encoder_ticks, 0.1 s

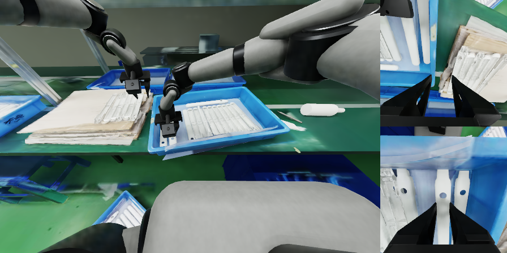R joints -95 2 -86 -78 4 -36 -72, 368 147 44, -13 -4 -99, -19 98 -1, 25. L joints -107 42 -99 -57 -9 -70 -55, 485 277 163, 7 7 -100, -26 96 5, 42. Torso joints 408. Base. Camera 65 61 396, 70 2 -71, 1 -100 -1
970,2070,1069,1161,2092,1637,1233,25,826,2530,926,1402,1942,1249,1423,42,408,0,0,2048

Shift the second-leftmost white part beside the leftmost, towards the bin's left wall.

999,2066,1070,1161,2071,1653,1233,12,826,2530,926,1402,1942,1249,1423,43,408,0,0,2048
